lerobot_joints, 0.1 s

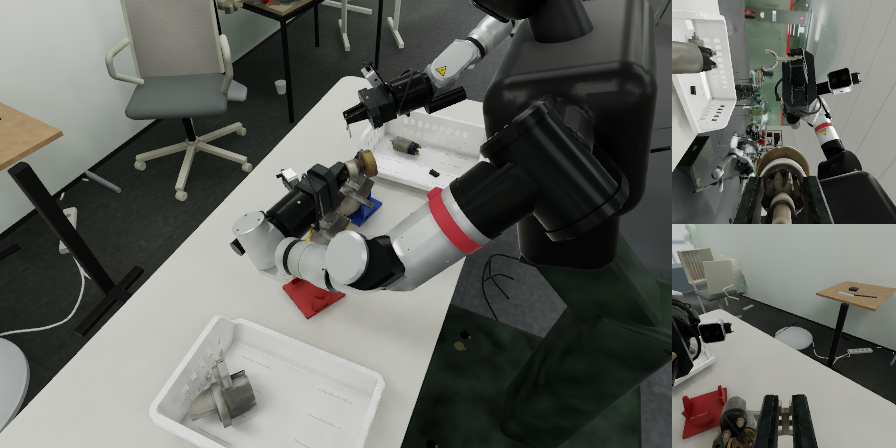R joints -49 -80 65 -123 52 24 29, 414 -121 337, 72 64 -27, 66 -75 1, 8. L joints -54 31 -27 -45 138 93 108, 354 50 307, -21 -97 10, 8 9 99, 28. Camera 41 691 913, 31 -61 -73, -89 -45 0
{"right_j1.pos": -49.2, "right_j2.pos": -80.0, "right_j3.pos": 64.9, "right_j4.pos": -122.9, "right_j5.pos": 52.3, "right_j6.pos": 23.6, "right_j7.pos": 28.8, "right_grip.pos": 9, "left_j1.pos": -53.5, "left_j2.pos": 31.1, "left_j3.pos": -27.2, "left_j4.pos": -44.7, "left_j5.pos": 138.4, "left_j6.pos": 93.2, "left_j7.pos": 108.4, "left_grip.pos": 31}

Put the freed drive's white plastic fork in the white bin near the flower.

{"right_j1.pos": -40.0, "right_j2.pos": -85.9, "right_j3.pos": 58.5, "right_j4.pos": -114.6, "right_j5.pos": 63.8, "right_j6.pos": 13.1, "right_j7.pos": 40.3, "right_grip.pos": 0, "left_j1.pos": -53.5, "left_j2.pos": 31.1, "left_j3.pos": -27.2, "left_j4.pos": -44.7, "left_j5.pos": 138.4, "left_j6.pos": 93.2, "left_j7.pos": 108.4, "left_grip.pos": 0}
